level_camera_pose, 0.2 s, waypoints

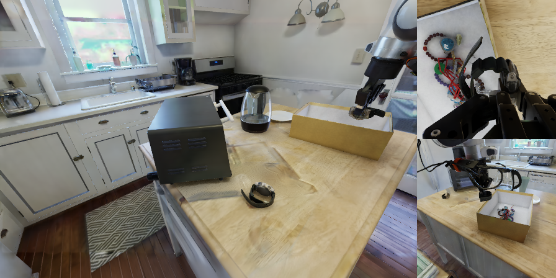R 508 209 549, -3 99 14, -86 4 -51, 13. Camera 382, -3 47 88, 100 6 0
R627552387497599514414504449013

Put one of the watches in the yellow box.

R639553403498599516413506451000
